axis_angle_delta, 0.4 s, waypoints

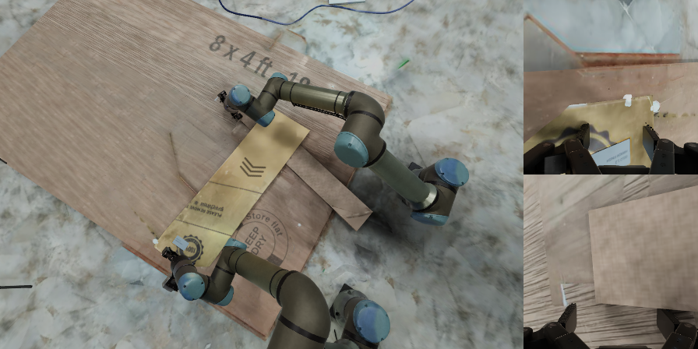R 925 -122 23, 40 -11 -91, -87 25 -42, 87. L 709 534 31, 58 -2 -82, 82 -2 58, 61. Camera 413 340 1212, 16 -23 -96, -82 -57 0

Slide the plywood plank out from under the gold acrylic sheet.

right position: -0.2 -1.9 0.0; rotation: -0.08 -0.19 -0.98 0.4
left position: 0.0 0.0 0.0; rotation: 0.02 1.00 0.01 0.6; gripper: 6.2
